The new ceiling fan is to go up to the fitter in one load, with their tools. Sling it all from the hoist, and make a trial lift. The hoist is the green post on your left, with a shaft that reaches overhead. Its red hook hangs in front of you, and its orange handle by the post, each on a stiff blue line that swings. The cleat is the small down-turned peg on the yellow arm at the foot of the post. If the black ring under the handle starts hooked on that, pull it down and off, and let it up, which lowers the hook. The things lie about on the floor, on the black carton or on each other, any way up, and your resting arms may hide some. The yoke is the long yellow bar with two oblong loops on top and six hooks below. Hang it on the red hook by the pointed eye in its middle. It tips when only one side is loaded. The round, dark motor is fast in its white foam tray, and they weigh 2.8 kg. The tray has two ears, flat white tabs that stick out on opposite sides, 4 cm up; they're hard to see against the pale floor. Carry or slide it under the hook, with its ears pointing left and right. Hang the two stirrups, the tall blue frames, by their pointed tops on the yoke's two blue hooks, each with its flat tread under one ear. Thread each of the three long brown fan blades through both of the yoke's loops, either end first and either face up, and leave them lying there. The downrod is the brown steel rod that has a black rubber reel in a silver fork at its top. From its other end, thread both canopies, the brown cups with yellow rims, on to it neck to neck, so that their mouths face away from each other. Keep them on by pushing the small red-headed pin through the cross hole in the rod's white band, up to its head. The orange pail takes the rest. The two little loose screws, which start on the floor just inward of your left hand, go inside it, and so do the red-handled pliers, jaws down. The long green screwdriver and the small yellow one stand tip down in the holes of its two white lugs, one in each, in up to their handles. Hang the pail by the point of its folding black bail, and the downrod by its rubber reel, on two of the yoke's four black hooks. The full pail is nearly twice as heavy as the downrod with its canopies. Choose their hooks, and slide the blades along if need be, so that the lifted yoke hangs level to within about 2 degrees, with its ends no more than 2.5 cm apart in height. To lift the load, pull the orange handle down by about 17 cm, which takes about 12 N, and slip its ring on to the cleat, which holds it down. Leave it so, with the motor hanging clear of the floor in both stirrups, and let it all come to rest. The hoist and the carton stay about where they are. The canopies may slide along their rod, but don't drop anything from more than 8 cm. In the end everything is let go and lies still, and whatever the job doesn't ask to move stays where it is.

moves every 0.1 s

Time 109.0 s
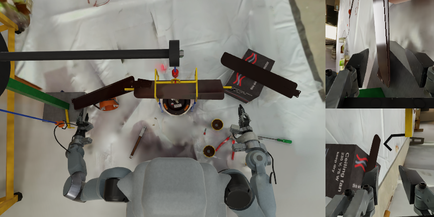C579 R588798314492533594496406533030e598748156 L344865320497537593528590465049e387769206

R537520499506504498500
R523514499503502499500
R522515500502502499508
R527514504505503499508
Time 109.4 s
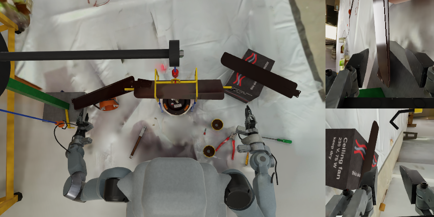C579 R599803314496527596494404527034e596751157 L344865320497537593528590465049e387769206

R534521503505504499506
R521515501503502500500
R521515503502502500505
R526516506504503500500
